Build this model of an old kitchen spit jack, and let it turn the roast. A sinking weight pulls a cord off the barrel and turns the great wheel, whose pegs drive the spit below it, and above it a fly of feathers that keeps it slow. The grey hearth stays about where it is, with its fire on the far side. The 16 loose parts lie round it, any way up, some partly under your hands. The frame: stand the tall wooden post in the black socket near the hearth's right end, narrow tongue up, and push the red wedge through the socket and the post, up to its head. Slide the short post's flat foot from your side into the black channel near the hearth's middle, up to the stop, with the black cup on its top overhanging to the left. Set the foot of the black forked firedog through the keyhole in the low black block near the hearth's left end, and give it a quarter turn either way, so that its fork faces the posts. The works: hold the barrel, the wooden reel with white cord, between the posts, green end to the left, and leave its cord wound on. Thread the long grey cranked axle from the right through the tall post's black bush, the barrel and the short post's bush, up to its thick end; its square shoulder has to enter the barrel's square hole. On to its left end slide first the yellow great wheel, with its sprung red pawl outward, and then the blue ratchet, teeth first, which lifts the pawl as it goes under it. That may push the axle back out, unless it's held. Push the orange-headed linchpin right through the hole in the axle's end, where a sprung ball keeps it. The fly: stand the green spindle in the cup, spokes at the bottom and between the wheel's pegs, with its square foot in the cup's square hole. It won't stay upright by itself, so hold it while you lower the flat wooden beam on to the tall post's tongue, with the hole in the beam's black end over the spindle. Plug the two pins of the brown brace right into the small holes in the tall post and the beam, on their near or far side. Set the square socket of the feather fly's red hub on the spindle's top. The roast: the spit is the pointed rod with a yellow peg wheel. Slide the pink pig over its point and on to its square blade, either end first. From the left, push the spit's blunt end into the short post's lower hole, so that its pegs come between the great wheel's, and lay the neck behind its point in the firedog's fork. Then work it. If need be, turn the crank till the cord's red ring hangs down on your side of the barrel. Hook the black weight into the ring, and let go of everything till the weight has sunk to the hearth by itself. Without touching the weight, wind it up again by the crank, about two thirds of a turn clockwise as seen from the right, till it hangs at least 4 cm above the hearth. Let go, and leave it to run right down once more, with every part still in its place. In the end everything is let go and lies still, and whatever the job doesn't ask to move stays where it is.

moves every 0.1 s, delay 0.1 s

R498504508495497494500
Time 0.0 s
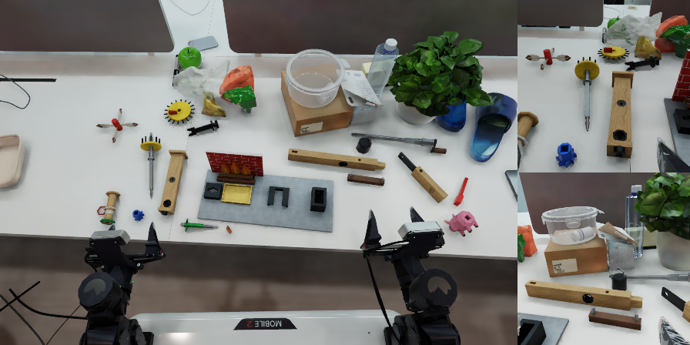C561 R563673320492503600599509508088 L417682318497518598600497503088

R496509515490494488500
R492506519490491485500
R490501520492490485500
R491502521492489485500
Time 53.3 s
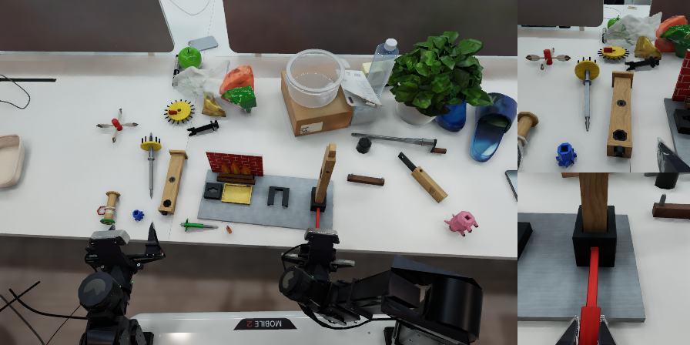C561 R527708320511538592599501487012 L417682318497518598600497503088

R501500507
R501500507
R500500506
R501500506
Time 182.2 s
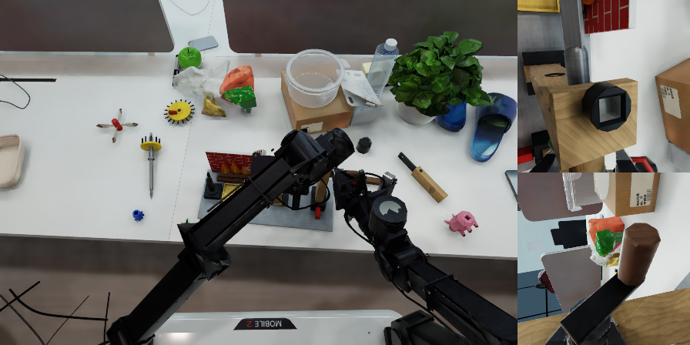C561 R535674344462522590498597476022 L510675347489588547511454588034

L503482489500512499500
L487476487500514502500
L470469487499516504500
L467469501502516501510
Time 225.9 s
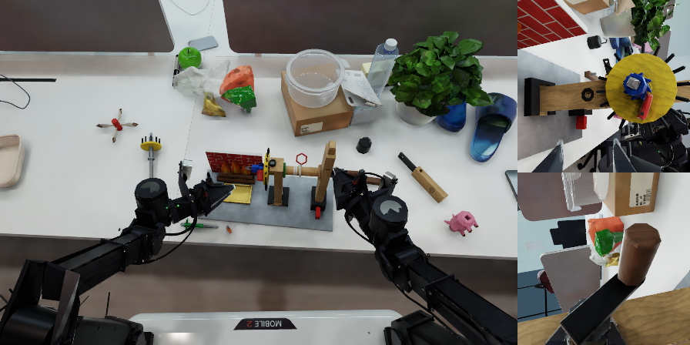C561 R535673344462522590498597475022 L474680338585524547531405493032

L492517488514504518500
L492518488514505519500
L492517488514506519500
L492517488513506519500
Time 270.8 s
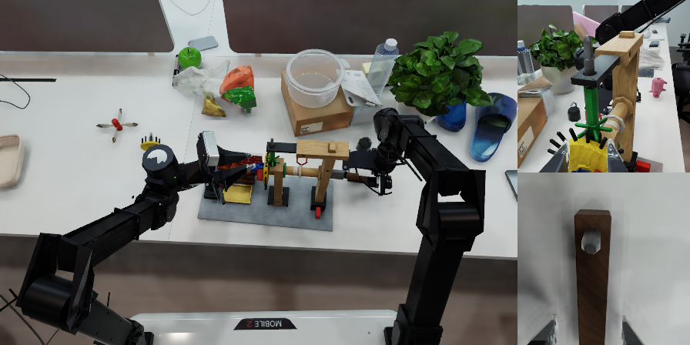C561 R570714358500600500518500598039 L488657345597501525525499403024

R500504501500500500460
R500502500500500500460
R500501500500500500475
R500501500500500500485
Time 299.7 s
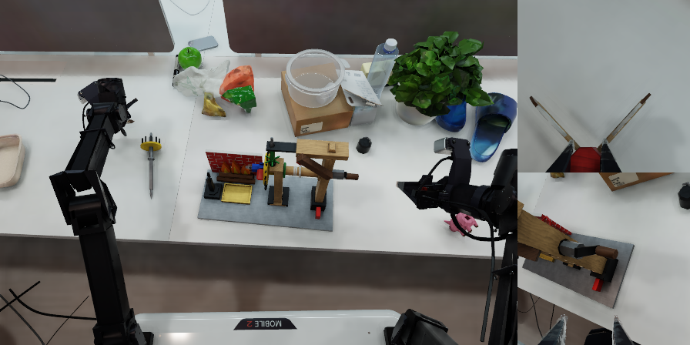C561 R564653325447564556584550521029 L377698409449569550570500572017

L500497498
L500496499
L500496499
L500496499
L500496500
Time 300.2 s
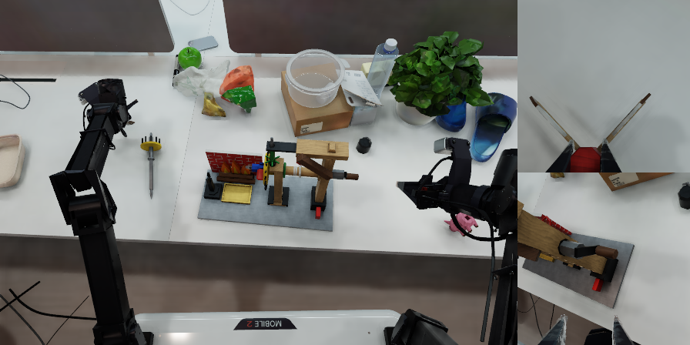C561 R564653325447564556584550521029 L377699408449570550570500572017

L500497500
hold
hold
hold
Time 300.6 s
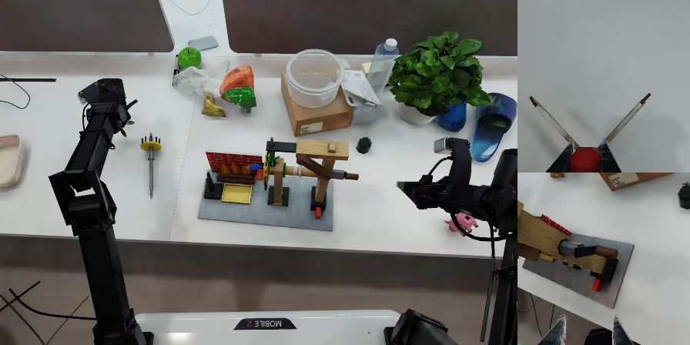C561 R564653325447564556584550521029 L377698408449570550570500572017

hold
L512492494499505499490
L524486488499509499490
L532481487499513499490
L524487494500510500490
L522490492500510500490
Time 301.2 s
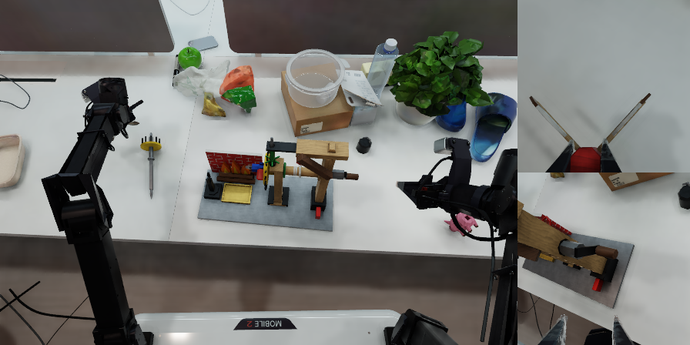C561 R564653325447564556584550521029 L385692404455571554577500564017

L525491487499511500490
L531485486499512499490
L524487493500509499490
L523490491499510500490
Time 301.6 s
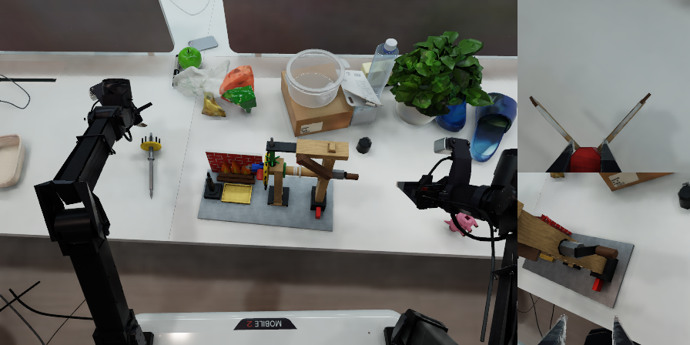C561 R564653325447564556584550521029 L395686399463572559584499554017

L525492486498511500490
L531487485498513500490
L525490491499510500490
L523492489499510500490
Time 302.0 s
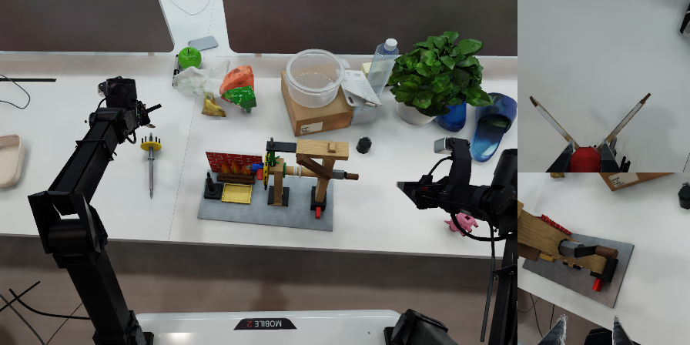C561 R564653325447564556584550521029 L404680395471572563590499543017

L526493486498511500490
L531487485498513500490
L524490490499510500490
L523493488498509500490
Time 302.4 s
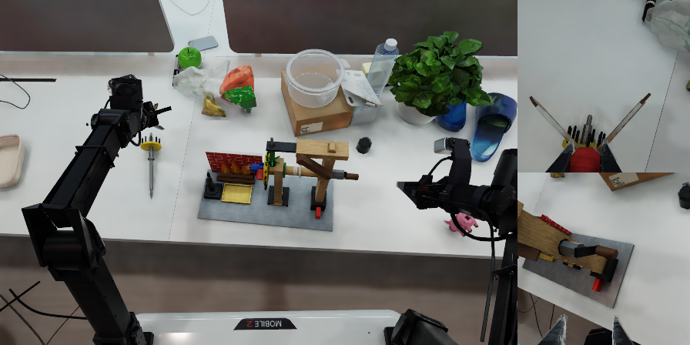C561 R564653325447564556584550521029 L414674391479572566595499531018

L526493486497511500490
L532488484498513500490
L523492489499510500490
L522494488498510500490
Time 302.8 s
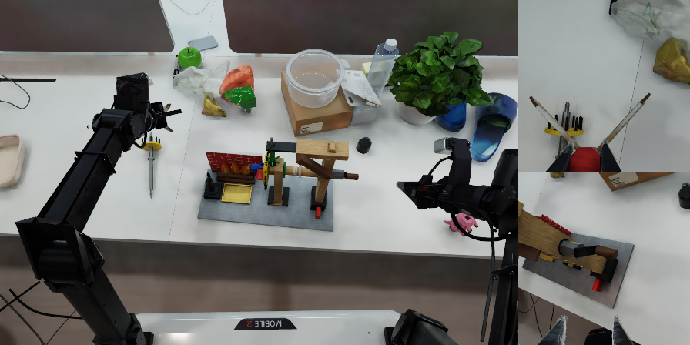C561 R564653325447564556584550521029 L423668386488572568598499519018

L526493486498511500490
L533488483498514500490
L524492489499510500490
L522493489498510500490
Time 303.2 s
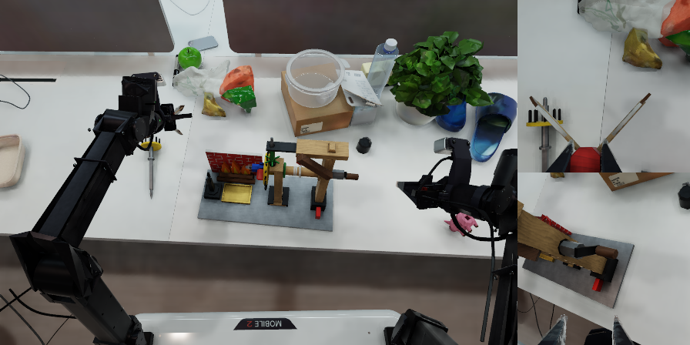C561 R564653325447564556584550521029 L433663381497573569600499505018

L526490487499511500490
L533484484499513500490
L524489490500509500490
L522491489499509500490
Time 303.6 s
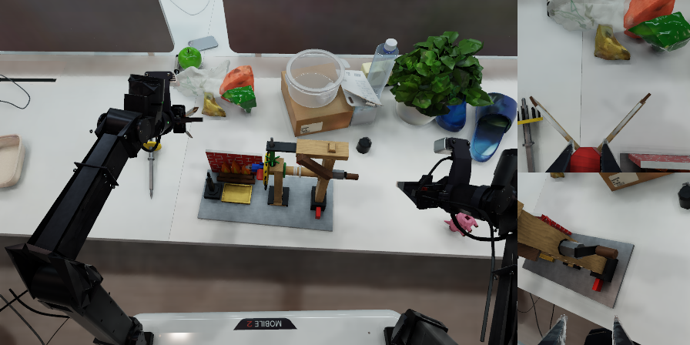C561 R564653325447564556584550521029 L442658377506573568600498493018

L526490487499511500490
L533485484499514500490
L524490489500511500490
L522491489499510500490
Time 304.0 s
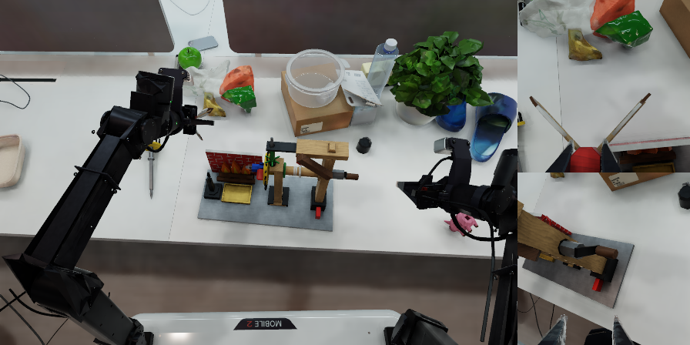C561 R564653325447564556584550521029 L452652372515572567598498480018

L526490487499511500490
L533486485500514500490
L524492489499510500490
L522491489499510500490
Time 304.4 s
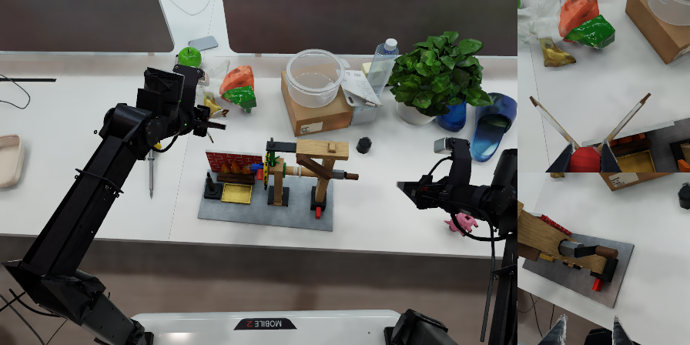C561 R564653325447564556584550521029 L460647368523572565595498469018

L526490487499511501490
L533489485500513500490
L525496489499510500490
L523496490499510501490
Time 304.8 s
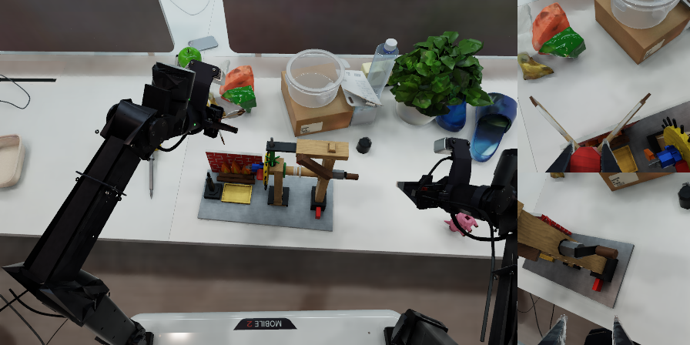C561 R564653325447564556584550521029 L471640362532571563590499455018

L527492489499511501490
L534489485499514500490
L524495489499510500490
L523496489499510501490
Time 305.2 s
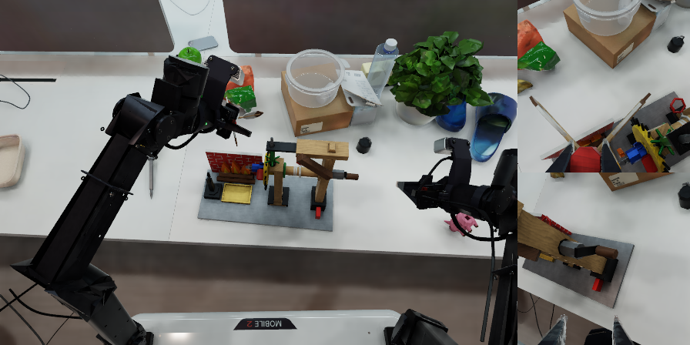C561 R564653325447564556584550521029 L480634358541570559583499444018

L527493488499511501490
L534489484499514500490
L524495489499510500490
L521499490498509501490
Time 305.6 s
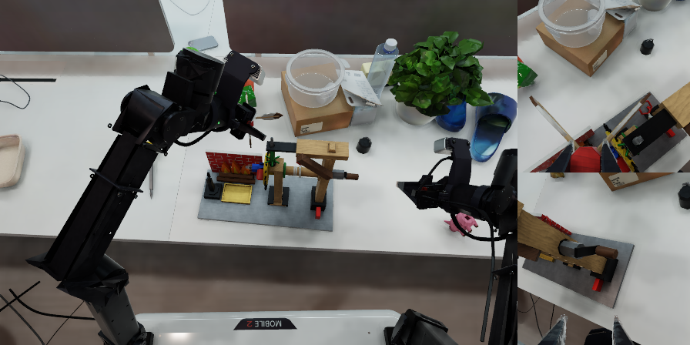C561 R564653325447564556584550521029 L489628353548569554575499434018

L522498491499509501490
L524499489499510501490
L520501491499508501490
L514503495498506501490
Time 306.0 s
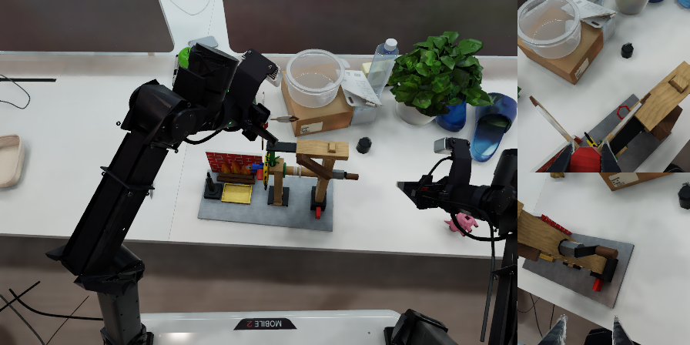C561 R564653325447564556584550521029 L497624349554568550568500427018

L509510498498504501490
L505516499498502501490
L505513501
L505506502
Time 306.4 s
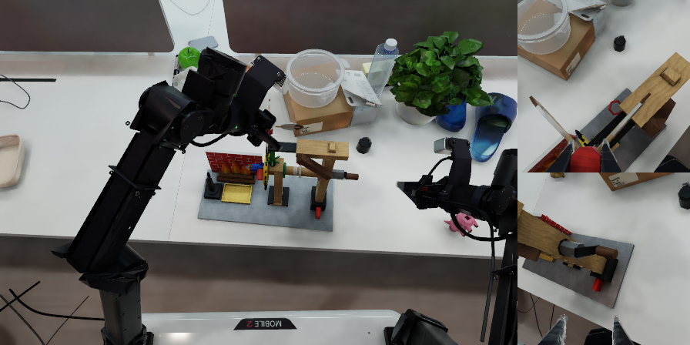C561 R564653325447564556584550521029 L498628348554570547566500425018

L505507503
L505509503
L504508503
L504505502
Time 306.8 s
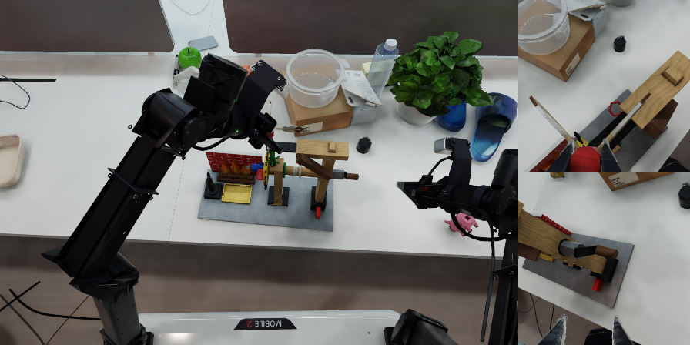C561 R564653325447564556584550521029 L499630348554570547566500425018

L504502502
L504502501
L503502501
L503502501
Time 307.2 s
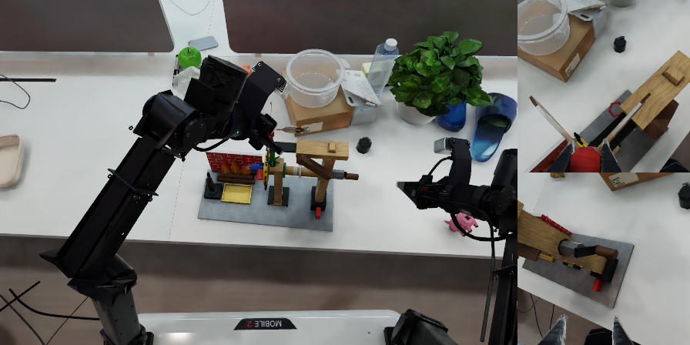C561 R564653325447564556584550521029 L499630348554569547566500425018

L503503501
L503503501
L502501500
hold
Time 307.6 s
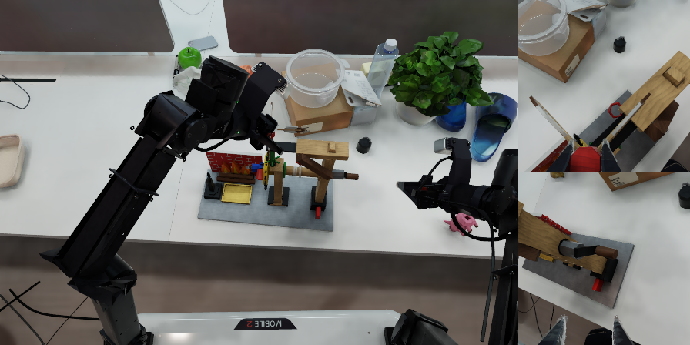C561 R564653325447564556584550521029 L499631349555569547566500425018

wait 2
L501502501
L501504501
L501505501
L500505500
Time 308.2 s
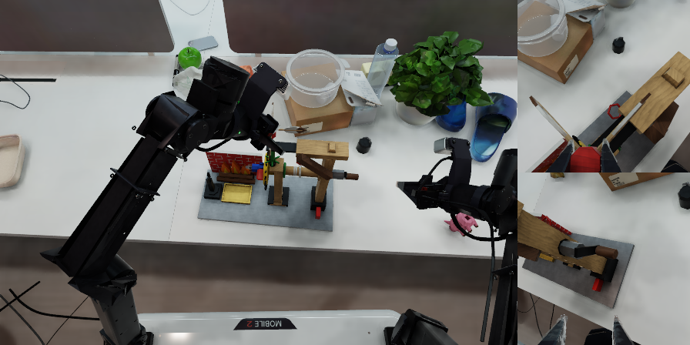C561 R564653325447564556584550521029 L500632349555569547565499424018

L499504500
L499504499
L499503500
L500503500
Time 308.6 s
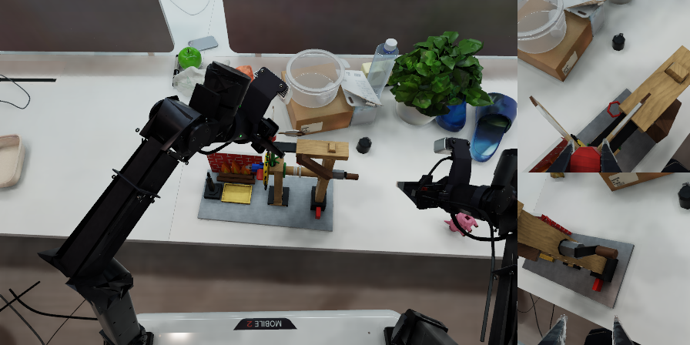C561 R564653325447564556584550521029 L500634349555569547565499424018

L500504500
L499503500
L499503500
L499504500
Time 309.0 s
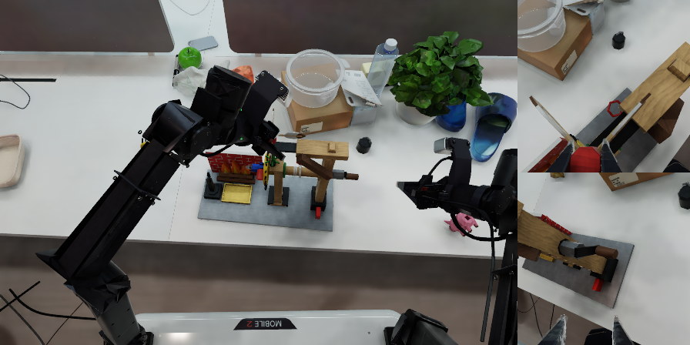C561 R564653325447564556584550521029 L500636349555570547565499424018

L499503500
L499504500
L499505500
L499503500
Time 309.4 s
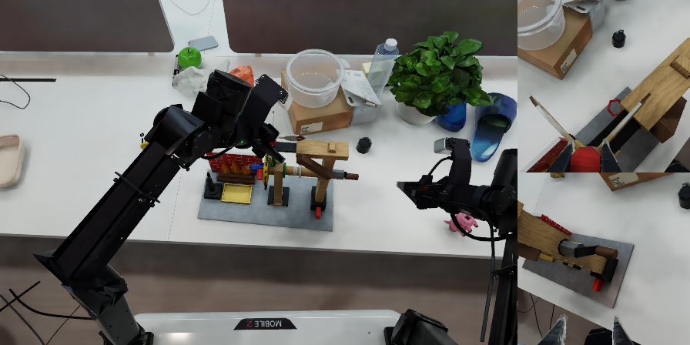C561 R564653325447564556584550521029 L500638349555569547565499424018

L499502500
L499502499
L498502499
L498502499
L498502499
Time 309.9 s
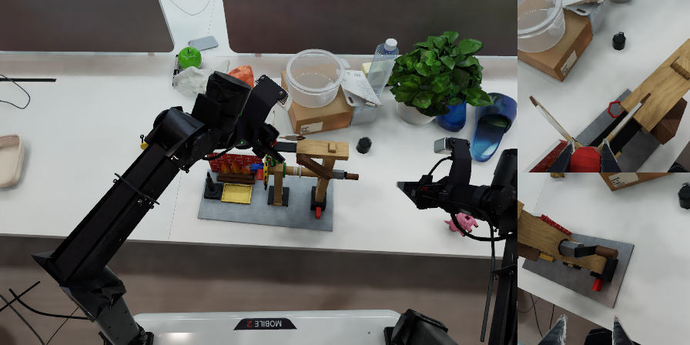C561 R564653325447564556584550521029 L500638349555568547565500424018

L499502499
L499502499
L499502500
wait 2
L499501500499499501515
L499501500499499501515
L499501500499499501512
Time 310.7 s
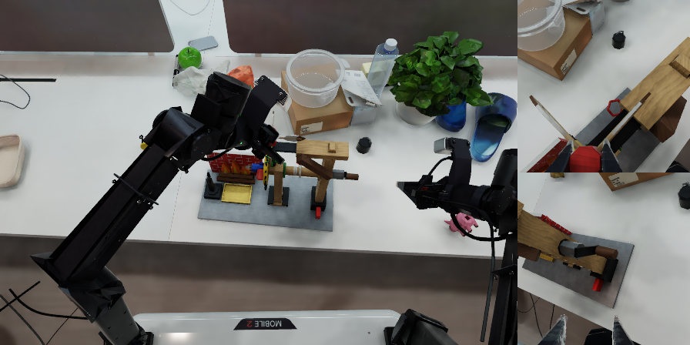C561 R564653325447564556584550521029 L500639348555569547565499424024

L501498502
L501497501
L501498501
hold
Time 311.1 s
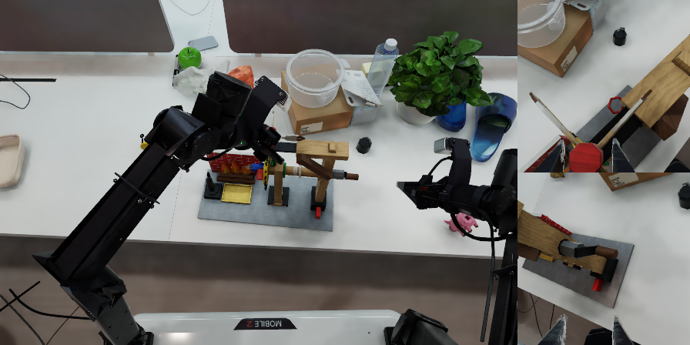C561 R564653325447564556584550521029 L499639349554570547566500425031

hold
hold
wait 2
L493491494
L485482487
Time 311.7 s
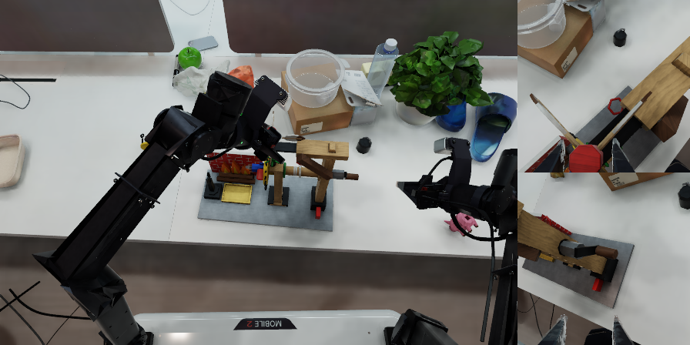C561 R564653325447564556584550521029 L500639349554570547566500425031

L479476483
L478473482
R508502499500497498500 L474491494498497501500
R517505497501494497500 L469508506496493502500
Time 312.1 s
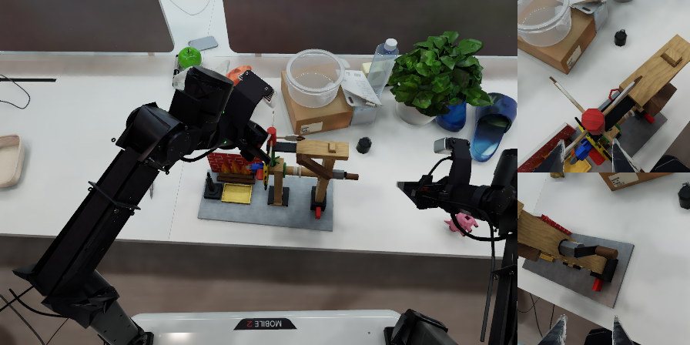C561 R565653325448564556584550521029 L493630344554569548567499426031

R520507495501491497500 L465517514495490503500
R510503495502492498500 L478512508497494502500
R509504495503493498506 L479511508498494501500
R514506495504493499506 L475514510498492501500
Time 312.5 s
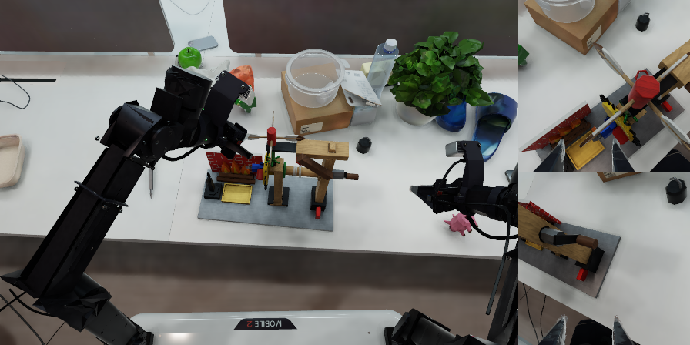C561 R571656324446566553584547527030 L483635347547573549574498433031

R519510495504492499500 L468517515497489502500
R510506496503493500500 L479510510499493501500
R508505496505493500507 L480511509499494501500
R512507496506493500507 L476514511498492501500
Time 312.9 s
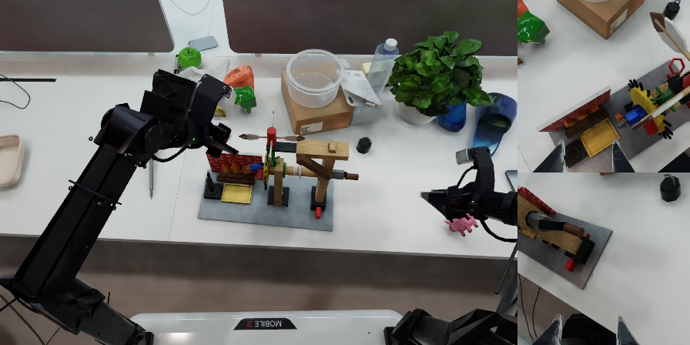C561 R578660323444565551583544534036 L473641351539576551581498441031

R517511496506493500500 L470519514497490501500
R509506497504495501500 L480513509499493501500
R508506497505496501505 L481512509499494501500
R511508496506496501505 L477515511499493501500
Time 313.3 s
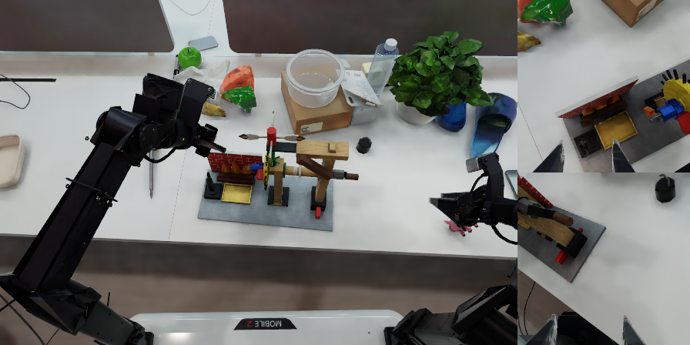C561 R584663322441563551581542542042 L464648355533579552586498449031

R516513496507495501500 L469521514497490501500
R509507497505496501500 L480514509498493501500
R508507497506496502506 L482513509499494500500
R511509497507497502506 L478519511498493501500
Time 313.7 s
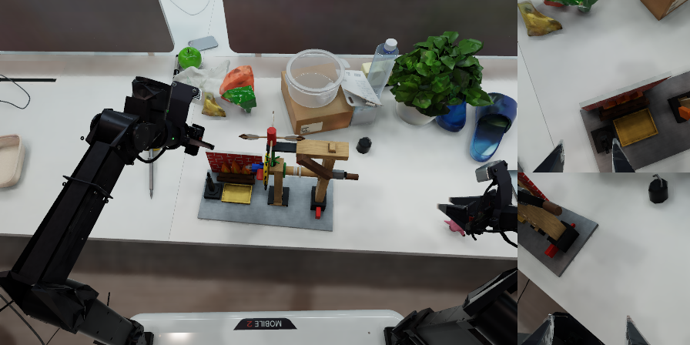C561 R590668321439559553579538548046 L456653359526581553591498458031

R515513496508497502500 L470524514497491501500
R508507498506497501500 L481516510498494501500
R507507498506498501505 L482517509498494501500
R510509497507498502505 L478520510498492501500
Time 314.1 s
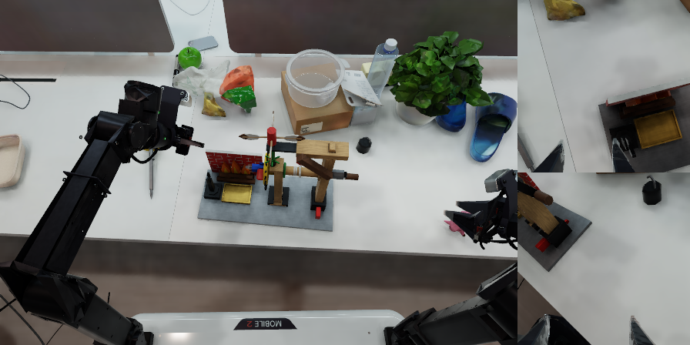C561 R595672320437555555577534553051 L447660363521583552594498467031

R515513496508499502500 L471525513497490501500
R508508498506499502500 L480517509498493501500
R507507498507499501505 L482517509498494500500
R511510498508500501505 L479521511497493500500
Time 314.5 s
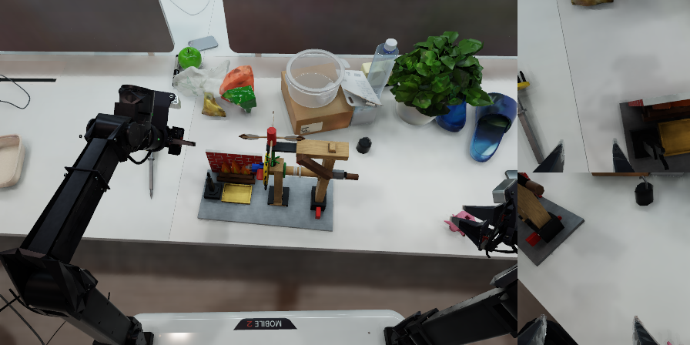C561 R600677319436551558576530557055 L439668366514584552597498476031

R515514497509500501500 L472527513496491501500
R509508499507500501500 L481519508498494501500
R508507499507500500505 L483517507498494501505
R511510498508501500505 L479521510498493500505
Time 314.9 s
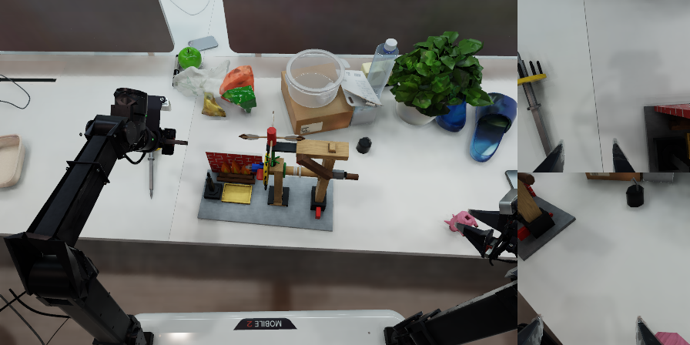C561 R605682318437546563576525560060 L431675370509586550599499485031

R514514498509501500500 L473528512497491500500
R508508499507501501500 L481519507498494501500
R508508499507502500500 L483518507498495501500
R511510499508502500500 L480522509498494500500
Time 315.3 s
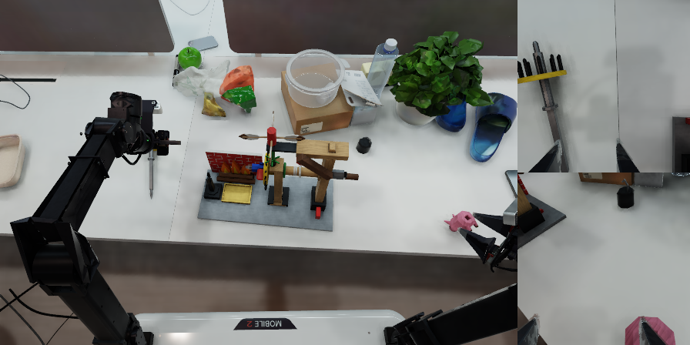C561 R610687317438540567577518561063 L424683373504588547600499494035

R513514498508503500500 L473528512497491500500
R508508499506502500500 L482519507498494500500
R508508499506502499500 L484518507498494501500
R509510499506502499500 L483519509499494501500
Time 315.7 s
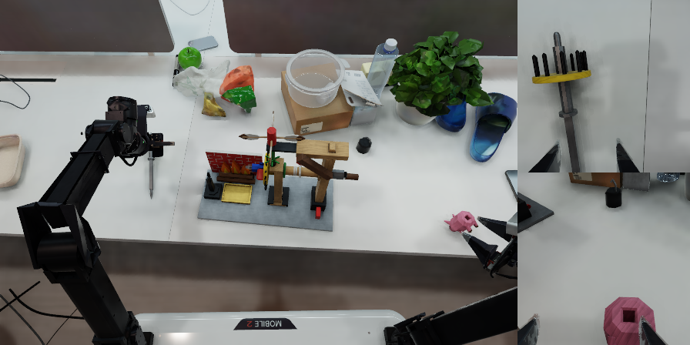C561 R614692317440536572579512560063 L416692376500590544600499502035

R510511499506503500500 L480523509498494500500
R508508499506503500500 L482518507498494500500
R504504500504502500500 L489510505500496500500
R505504500504502500500 L495503502
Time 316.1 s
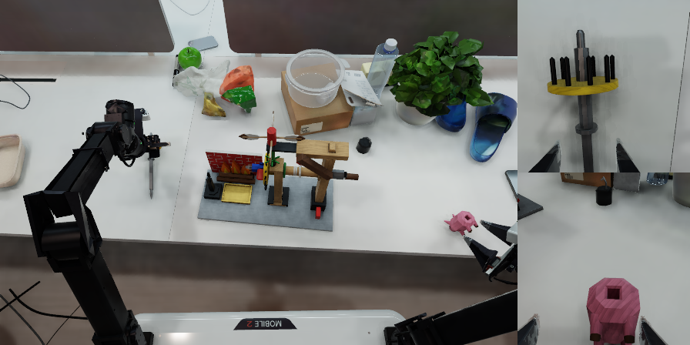C561 R617697316443532576581506558063 L410700379497591542600499509035

R505506500504502501500 L497500500
R505507499504502501500 L498501499
R504505499503502500500 L498501498
R504503500503502500500 L498501498
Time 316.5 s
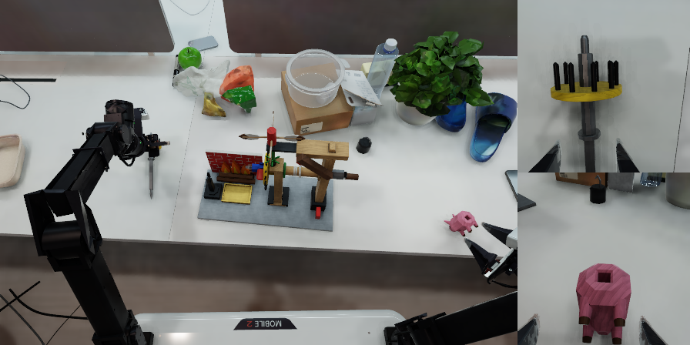C561 R620700316445529578582502557063 L410700380496590543600499510035

R504503500503502501500 L499501499
R503504500502502501500
R503503499502502501500
hold
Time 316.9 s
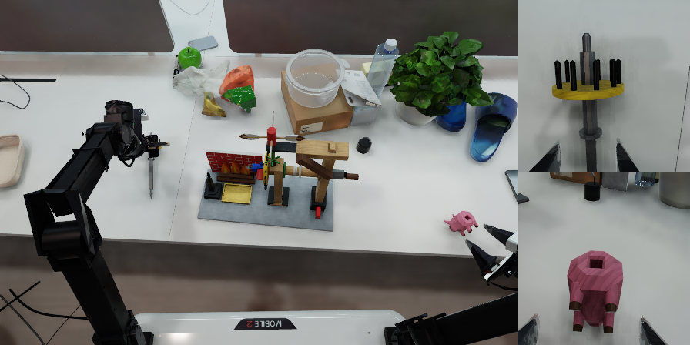C561 R622702316447528580583498556063 L409700379496590542599499510035

hold
R499497501
R498497501
R498498500
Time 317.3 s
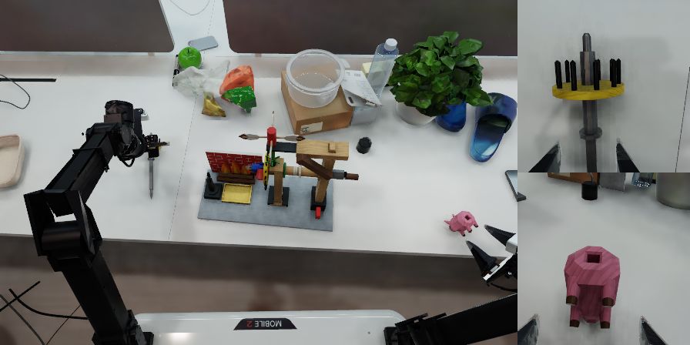C561 R622703316448527581584498555063 L409700379496590542599500510035

hold
hold
hold
hold
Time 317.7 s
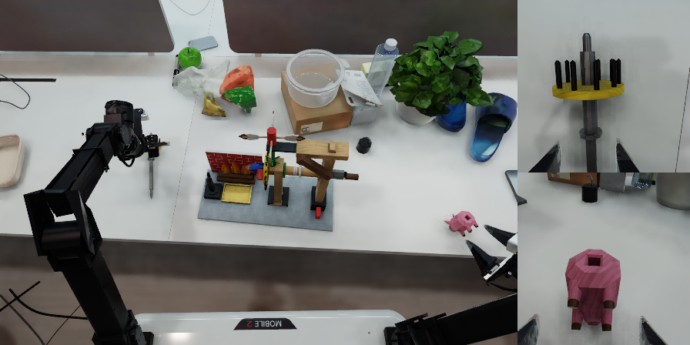C561 R622702316447526581584499555063 L409700379496590542599500510035

R495503508 L499509504
R491505515 L499516508
R491505517500501499500 L498520509
R495503514 L498516508
R497502511 L498511508
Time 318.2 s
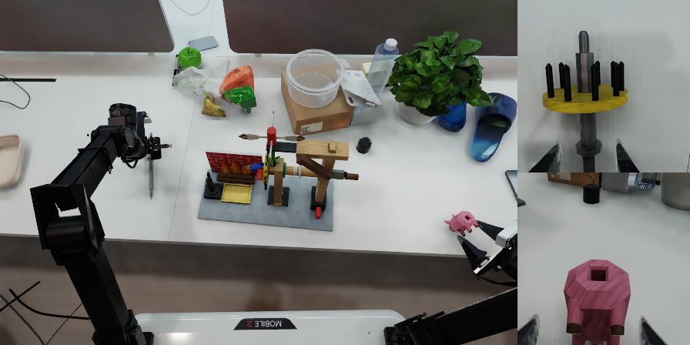C561 R618704320447526581584500555063 L409706381496591542599500510035

R499501507 L499506506
R500500506 L499505505
R499500507 L499505506
R498500508 L499506506
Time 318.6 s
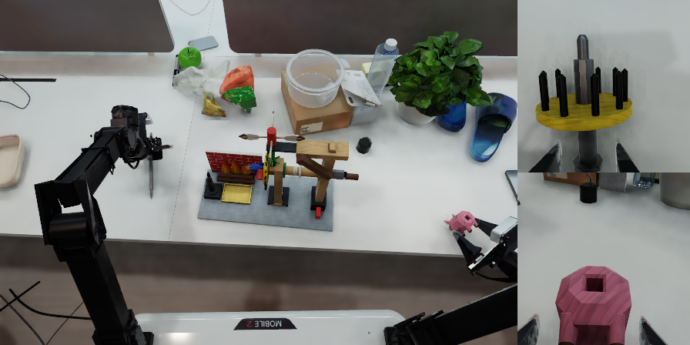C561 R617705322448526581584500554063 L409709383496591542599500510035

R498500508 L499507505
R499500508 L499506506
R500500506 L499504505
R501499504501501499460 L499502504500501500464
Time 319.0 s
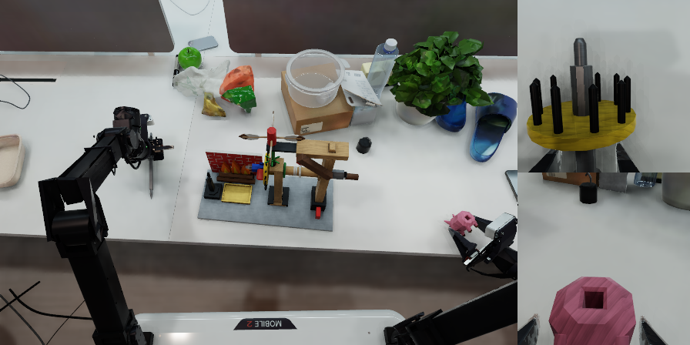C561 R615706325448527581584500554063 L409711384496591542599500510035

R501498502501501499460 L499500503500501500464
R502498502501501499460 L499500501500501500478
R502498501501501499461 L500501500500501500488
R502498501501500499461 L500501500500501500488
